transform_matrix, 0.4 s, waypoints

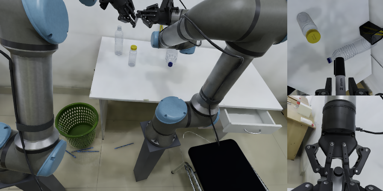R 491 -285 1083, 62 75 -21, 75 -50 44, 16. L 530 -273 1029, -1 -66 -75, 75 -50 43, 29. Camera -332 0 1478, 58 -29 -76, -28 -95 15
right matrix: -0.221 0.749 0.624 0.491 0.433 -0.498 0.751 -0.285 0.874 0.437 -0.214 1.083; gripper: 0.016
left matrix: 0.664 0.748 -0.011 0.530 0.555 -0.502 -0.663 -0.273 -0.501 0.434 -0.749 1.029; gripper: 0.029

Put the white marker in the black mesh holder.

right matrix: -0.221 0.749 0.625 0.491 0.431 -0.500 0.752 -0.285 0.875 0.435 -0.212 1.088; gripper: 0.000
left matrix: 0.664 0.748 -0.007 0.530 0.556 -0.500 -0.664 -0.265 -0.500 0.437 -0.748 1.043; gripper: 0.028
